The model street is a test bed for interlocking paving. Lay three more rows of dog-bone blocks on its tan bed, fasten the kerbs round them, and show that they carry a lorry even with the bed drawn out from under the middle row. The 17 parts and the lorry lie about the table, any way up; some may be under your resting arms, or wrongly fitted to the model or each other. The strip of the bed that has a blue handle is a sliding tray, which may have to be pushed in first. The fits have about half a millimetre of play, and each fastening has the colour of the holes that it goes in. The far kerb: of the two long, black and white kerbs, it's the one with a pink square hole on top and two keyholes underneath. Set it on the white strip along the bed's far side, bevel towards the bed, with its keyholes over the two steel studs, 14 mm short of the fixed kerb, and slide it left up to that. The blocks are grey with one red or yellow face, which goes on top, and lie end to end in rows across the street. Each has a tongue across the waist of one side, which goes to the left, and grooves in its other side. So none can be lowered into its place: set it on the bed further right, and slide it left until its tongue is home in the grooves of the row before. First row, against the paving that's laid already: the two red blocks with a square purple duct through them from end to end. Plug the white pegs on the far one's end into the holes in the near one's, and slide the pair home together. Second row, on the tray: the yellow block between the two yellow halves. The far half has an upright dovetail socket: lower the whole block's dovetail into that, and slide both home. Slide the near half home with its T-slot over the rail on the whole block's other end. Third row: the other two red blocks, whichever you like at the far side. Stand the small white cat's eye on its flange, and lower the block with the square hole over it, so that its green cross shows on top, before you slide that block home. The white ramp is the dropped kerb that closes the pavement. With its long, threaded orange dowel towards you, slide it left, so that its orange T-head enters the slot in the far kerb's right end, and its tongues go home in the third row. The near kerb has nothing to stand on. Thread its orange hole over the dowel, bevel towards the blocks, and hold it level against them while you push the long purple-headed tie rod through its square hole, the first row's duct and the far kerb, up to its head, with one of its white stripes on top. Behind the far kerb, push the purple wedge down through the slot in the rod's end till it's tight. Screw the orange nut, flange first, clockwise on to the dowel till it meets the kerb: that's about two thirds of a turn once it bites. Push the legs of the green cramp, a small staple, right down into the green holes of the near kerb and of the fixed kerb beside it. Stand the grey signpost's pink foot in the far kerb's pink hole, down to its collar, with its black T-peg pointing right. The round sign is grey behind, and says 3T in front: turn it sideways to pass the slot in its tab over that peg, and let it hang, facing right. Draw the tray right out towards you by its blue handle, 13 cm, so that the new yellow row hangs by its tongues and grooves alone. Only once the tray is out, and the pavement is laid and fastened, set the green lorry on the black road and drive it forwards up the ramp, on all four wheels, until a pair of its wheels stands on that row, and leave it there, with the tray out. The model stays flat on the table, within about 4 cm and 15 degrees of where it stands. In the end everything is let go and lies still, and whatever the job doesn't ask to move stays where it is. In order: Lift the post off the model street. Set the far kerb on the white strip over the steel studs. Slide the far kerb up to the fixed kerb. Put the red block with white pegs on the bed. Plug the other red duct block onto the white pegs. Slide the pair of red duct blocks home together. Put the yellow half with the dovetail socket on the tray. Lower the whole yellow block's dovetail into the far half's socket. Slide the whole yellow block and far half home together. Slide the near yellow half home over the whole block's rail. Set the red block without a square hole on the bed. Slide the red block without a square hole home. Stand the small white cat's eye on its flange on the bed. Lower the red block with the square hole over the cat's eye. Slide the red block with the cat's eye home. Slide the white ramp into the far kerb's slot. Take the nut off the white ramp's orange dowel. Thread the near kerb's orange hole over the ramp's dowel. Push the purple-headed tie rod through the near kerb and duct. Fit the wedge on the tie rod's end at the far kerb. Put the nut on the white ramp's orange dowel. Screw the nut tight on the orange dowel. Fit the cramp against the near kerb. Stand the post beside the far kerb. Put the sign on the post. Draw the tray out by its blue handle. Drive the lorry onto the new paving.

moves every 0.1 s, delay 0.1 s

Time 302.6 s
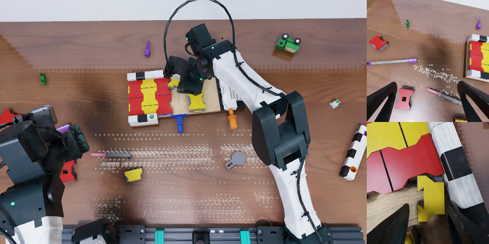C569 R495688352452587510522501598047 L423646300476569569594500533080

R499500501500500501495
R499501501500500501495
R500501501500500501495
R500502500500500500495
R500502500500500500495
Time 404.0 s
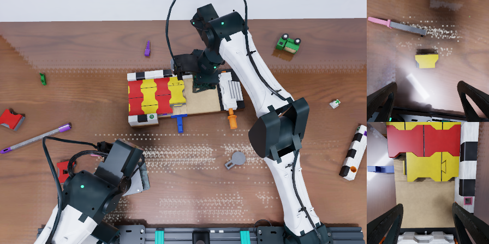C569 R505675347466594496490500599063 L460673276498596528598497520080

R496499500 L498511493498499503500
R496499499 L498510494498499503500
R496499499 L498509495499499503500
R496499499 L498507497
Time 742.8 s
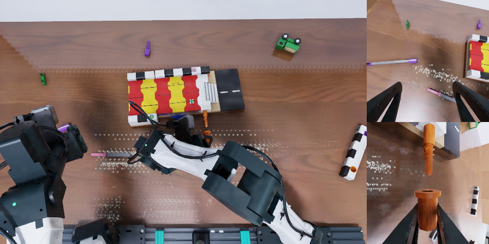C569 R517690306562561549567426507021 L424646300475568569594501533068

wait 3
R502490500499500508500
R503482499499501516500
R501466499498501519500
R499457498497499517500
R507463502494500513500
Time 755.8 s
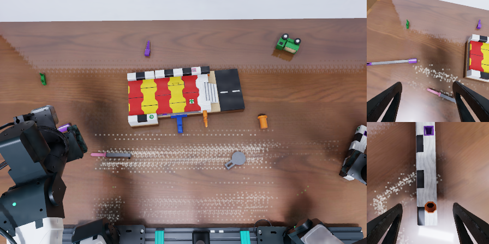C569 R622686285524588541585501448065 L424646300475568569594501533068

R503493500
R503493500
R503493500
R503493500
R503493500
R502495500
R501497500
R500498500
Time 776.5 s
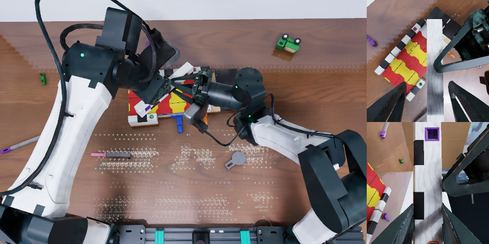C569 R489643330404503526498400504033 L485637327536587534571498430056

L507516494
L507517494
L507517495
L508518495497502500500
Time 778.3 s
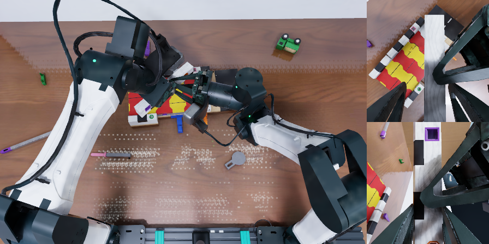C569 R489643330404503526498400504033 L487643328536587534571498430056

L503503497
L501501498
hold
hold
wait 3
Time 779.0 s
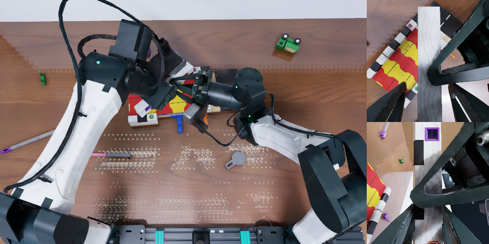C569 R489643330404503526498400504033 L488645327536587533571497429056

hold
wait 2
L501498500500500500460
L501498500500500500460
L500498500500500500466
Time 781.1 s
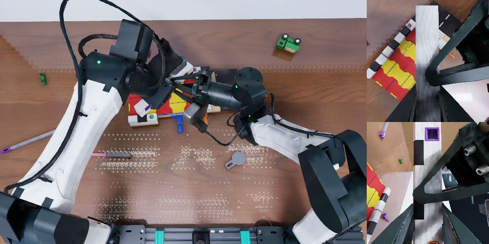C569 R489642330404503526498400504034 L488645326536588532570497429022

R500501500500500500520
hold
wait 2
R510502498
R517502497
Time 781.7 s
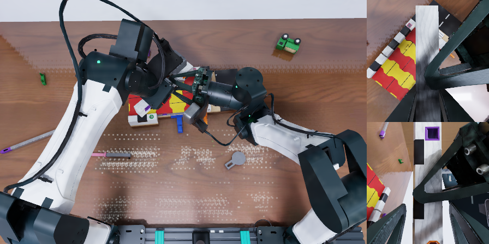C569 R489642330404502526499400504055 L488644326536588532571497429022

R521502495
R517503492
R514498489
R513495487
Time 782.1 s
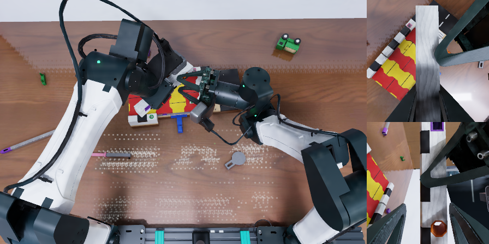C569 R494644331404503528498400505055 L488644326536588532570497429022

R514493488
R513494488
R512495489
R512495488
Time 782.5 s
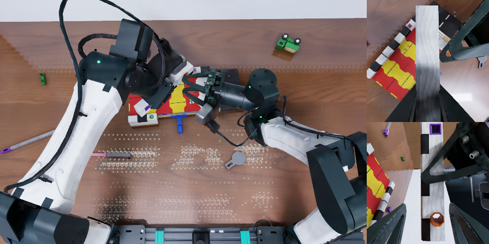C569 R497644330404503527498400505055 L488644326536587532570497429022

R511495489
R508495490
R506495490
R504496491
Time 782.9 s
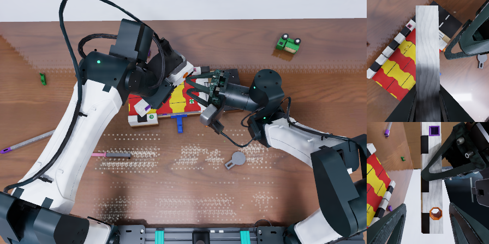C569 R499644330404503527498400505055 L488644326536587532570497429022

R504496491
R504496492
R504496492
R504496492
R504496492
R504496492
R503496494
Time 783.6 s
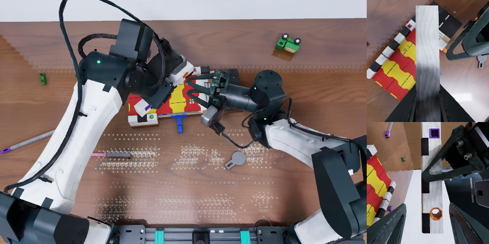C569 R500643328404503527498400505055 L488644326536587532570497429022

R502498496
R501500498
hold
hold
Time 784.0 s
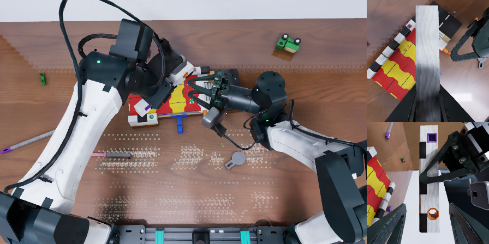C569 R500643327404502526499400504055 L488644326536587532570497429022

hold
R502502502491501501500
R505503505483502501500
R507504507476502502500
R507501508474502504500
R506498508474501505500
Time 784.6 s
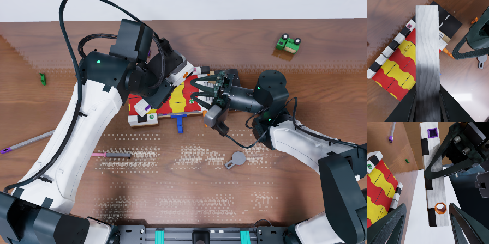C569 R502645328404507528499402520055 L488644326536587532570497429022

R505495509474501505500
R504492509474502505500
R504490509475502506500
R505489509475502506500
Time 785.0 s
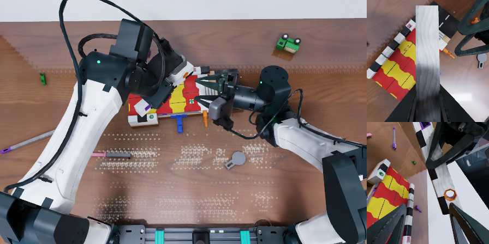C569 R505648329405512528502412547055 L488644326536587532570497429022

R505490509474502506500
R505490509474502506500
R505489508475502506500
R506489507475503506500
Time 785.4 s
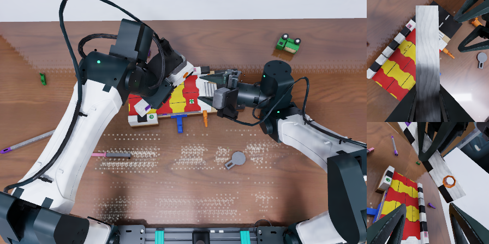C569 R508650331405516527508428569055 L488644326536587532570497429022

R506488507475503506500
R505487507475503507500
R505487507475503507500
R505488506474503507500
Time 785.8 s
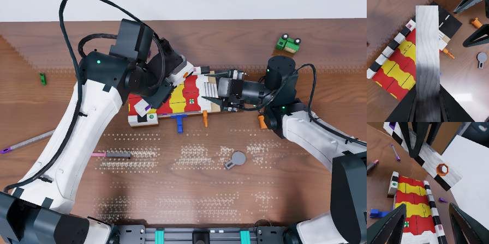C569 R511650332405519527514450585055 L488644326536587532570497429022

R506488506474503507500
R506487505475504507500
R506486505475504507500
R506486505475504507500
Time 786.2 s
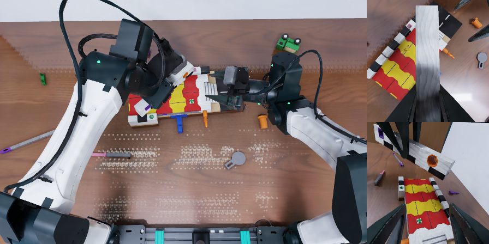C569 R513651332406521526521477595055 L488644326536587532570497429022

R506485505475504507500
R506485504475504507500
R505485504476504507500
R506484504476504507500
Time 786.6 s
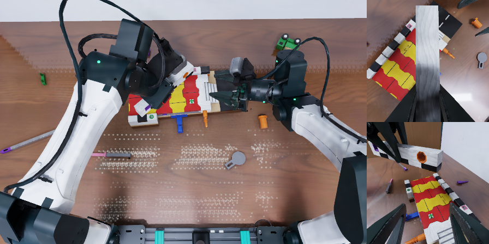C569 R516651332406524525527505596055 L488644326536587532570497429022

R506484504476504507500
R506484504476504507500
R506483503477504507500
R506483503477504507500
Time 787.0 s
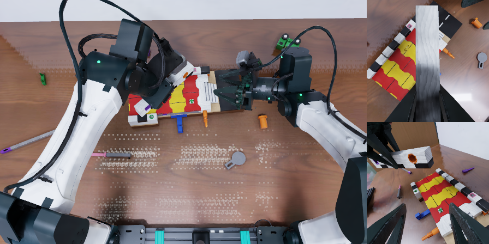C569 R519651332406526524532532589055 L488644326536587532570497429022

R506483502477505507500
R505482502477505507500
R505482502476505507500
R506481502476505508500
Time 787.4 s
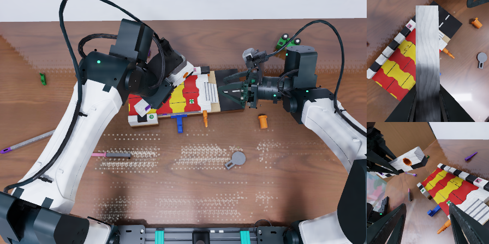C569 R522650331407527523535556575055 L488644326536587532570497429022

R506482502477505508500
R506482502476505508500
R506481501476505508500
R506480501477505508500
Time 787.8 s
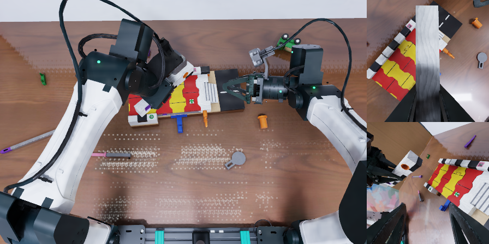C569 R525649330406528522535576554055 L488644326536587532570497429022

R506480501477505507500
R505480501477505507500
R505480501478505508500
R506480501478505508500
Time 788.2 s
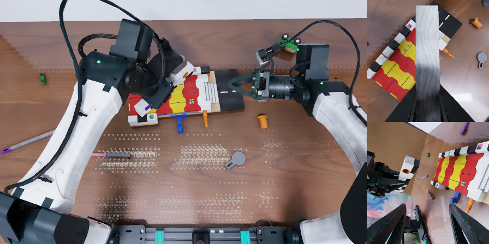C569 R527647329406528521533590529055 L488644326536587532570497429022

R506480500477506508500
R506479500477506508500
R505479500477505508500
R505479500478505508500
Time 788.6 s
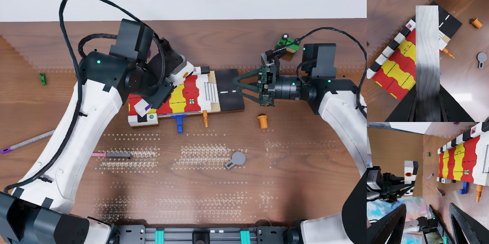C569 R530645328406528521529596502055 L488644326536587532570497429022

R504479501481505507500
R503482501485504506500
R503481501485503506500
R504481500484504507500
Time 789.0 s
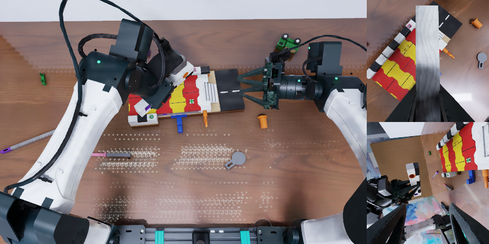C569 R532643327406527521523595479055 L488644326536587532570497429022

R503481502487503506500
R501484502491502505500
R500485503497500503500
R499486503
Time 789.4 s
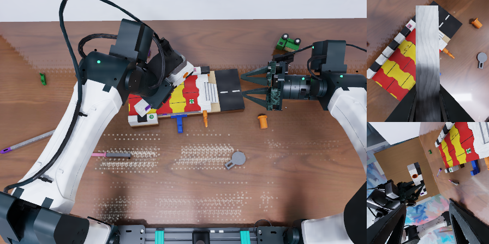C569 R533641326406527521518592464055 L488644326536587532570497429022

R499487504
R499488503
R499488503
R499488504
R499488503
R499488503
R499488504
R499488503
R499488503
R499488504
R499488503
R501485502494501504500
R504483500486503506500
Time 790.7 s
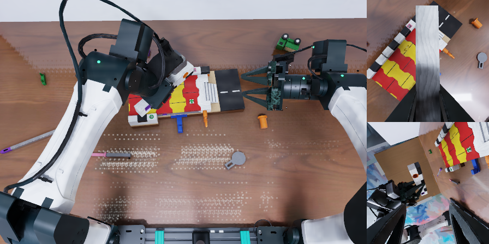C569 R533641326406527520518591462055 L488644326536587532570497429022

R506481500481505507500
R506479500479506508500
R505478499479506508500
R505477498478506509500
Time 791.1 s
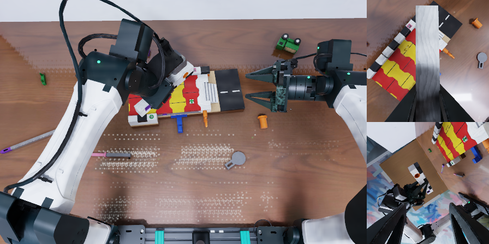C569 R535639325406526521510582443055 L488644326536587532570497429022

R505480499479505509500
R504483499480505508500
R502495501487503506500
R500506502493501504500
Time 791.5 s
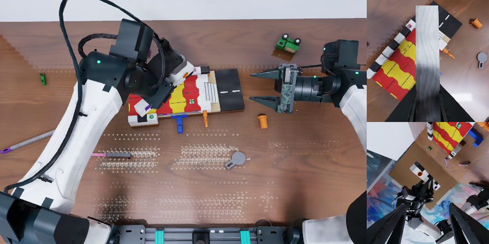C569 R537637323405525521501567426055 L488644326536587532570497429022

R499507502497500503500
R498506500497499503500
R498503500497499503500 L511497510505503495490
R499502500497499503500 L522493521509506489490
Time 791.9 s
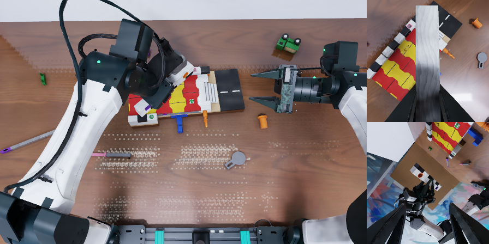C569 R537638324405524522500566425055 L489644327537587533570497429022

R499502500497499503500 L520494517507506490490
R499502501497499502500 L523494515507509489490
R499503501497499502500 L527491518510511487490
R499502501498499502500 L522492512507509490490
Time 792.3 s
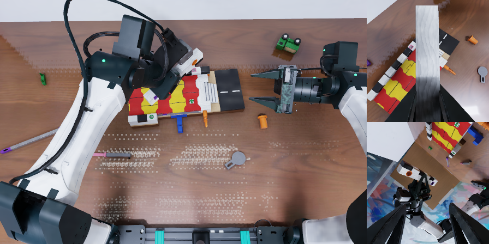C569 R537638323405524521500566424055 L495641335549577541566498425022

R499502502 L522492509507510490490
R499502502 L525488513510512488490
R499502502 L529484515513514487490
R499502502 L529486510513516487490
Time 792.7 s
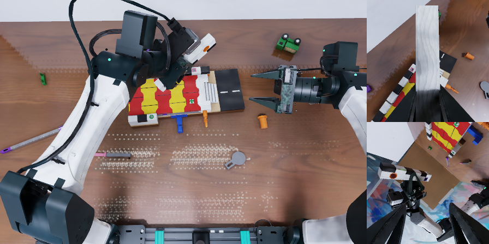C569 R537638323405524521500565424055 L503637342562564545559501419022

R499502502 L528487507513517487490
R499502502 L527488504513517488490
R499503502 L526491502513517488490
R499502502 L525493500514518489490
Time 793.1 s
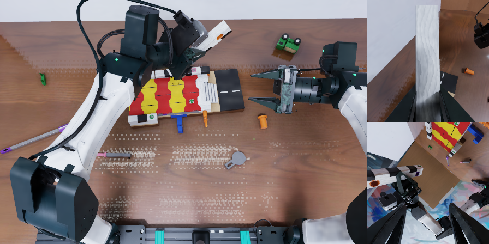C569 R537638323405523521499565424055 L511632348577545546547508412022

L524497497514518490490
L523501495514518490490
L521506491514518491490
L520510488513519492490
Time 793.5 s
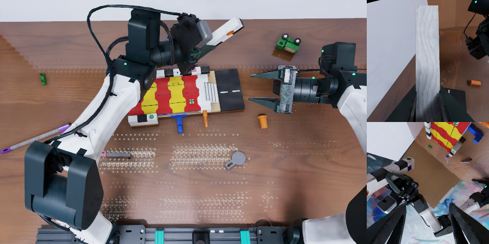C569 R537638323405523520499564423055 L518630350588526540535521409022

L518515483514519493490
L515517479515519493490
L512520474514519494490
L510521472514519495490
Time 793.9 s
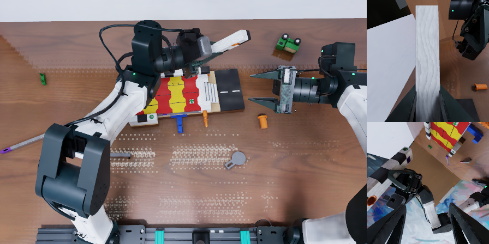C569 R537639324405523520499564423055 L522633347596510527522537410022

L508522470514518497490
L506520470513516498490
L504517474510513498490
L503513479508510499490
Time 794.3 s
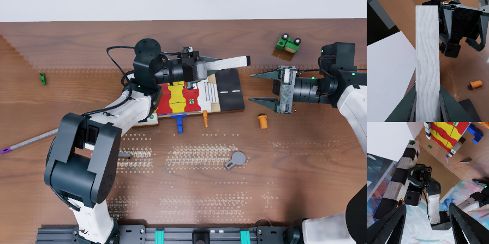C569 R537639324405523520499564423055 L523639339599501511509552415022

L502512483506508499490
L502509486506506499490
L502509488504505500490
L502509490503504500490
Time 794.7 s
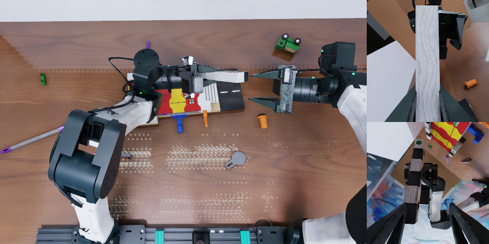C569 R537639324405523520499564423055 L523642333600498503504559419022

L502507490504504500490
L502508491504504500490
L503507492504503499490
L503505495502502500490
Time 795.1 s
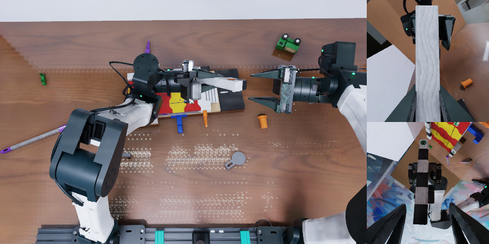C569 R537638324405523520499564423055 L523643330600497498500563422022

L503505497
L503503499
L502502500
L502501500
